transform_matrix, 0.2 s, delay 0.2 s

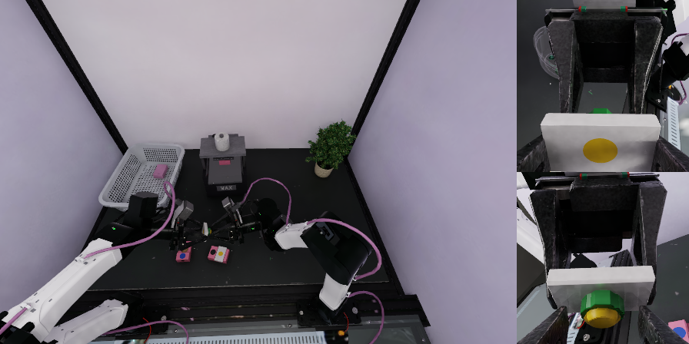R 197 61 203, -24 97 3, 85 22 -48, 39. L 193 89 211, 8 -93 -37, -85 -26 46, 53. Camera -113 -54 847, 65 -4 -76, -4 -100 2
right matrix: 0.475 0.848 -0.236 0.197 0.089 0.221 0.971 0.061 0.875 -0.482 0.030 0.203; gripper: 0.039
left matrix: 0.524 -0.848 0.077 0.193 -0.277 -0.255 -0.926 0.089 0.805 0.464 -0.369 0.211; gripper: 0.053

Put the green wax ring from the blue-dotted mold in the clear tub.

right matrix: 0.456 0.858 -0.237 0.199 0.077 0.227 0.971 0.062 0.886 -0.461 0.038 0.208; gripper: 0.038
left matrix: 0.514 -0.854 0.074 0.193 -0.274 -0.246 -0.930 0.088 0.813 0.458 -0.360 0.215; gripper: 0.042
